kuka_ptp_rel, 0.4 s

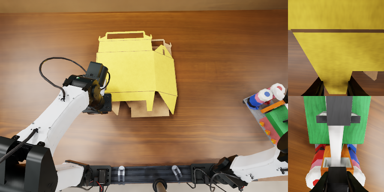R joints -43 104 99 -87 1 114, 240 -466 184, -4 4 -100, -39 92 6, 20. L joints -13 89 54 -54 0 -16, 245 188 69, 2 0 -100, 2 -100 0, 26. Camera 61 29 791, 31 -1 -95, -2 -100 0

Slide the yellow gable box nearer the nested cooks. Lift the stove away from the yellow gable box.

R: PTP_REL {A1 -0.04, A2 0.24, A3 0.31, A4 0.01, A5 0.00, A6 -0.05}
R: GRIP(8.9)
L: GRIP(13.1)
